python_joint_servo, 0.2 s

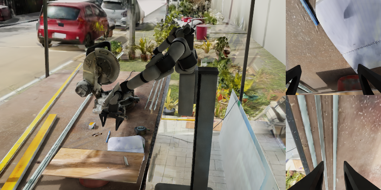R joints -70 78 -98 -64 -4 -19 -42, 271 -585 129, 0 -14 -99, 100 -1 1, 29. L joints -62 70 -81 -107 -24 21 -55, 403 340 119, 15 23 -96, -95 30 -7, 84. Camera 12 1789 853, 13 -93 -34, -99 -14 0
right.servo_j([-1.221, 1.368, -1.710, -1.121, -0.065, -0.338, -0.734])
right.gripper.move(0.029)
left.servo_j([-1.074, 1.225, -1.421, -1.862, -0.420, 0.365, -0.966])
left.gripper.move(0.084)

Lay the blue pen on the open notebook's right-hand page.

right.gripper.move(0.030)
left.servo_j([-1.061, 1.174, -1.407, -1.852, -0.392, 0.425, -1.007])
left.gripper.move(0.086)
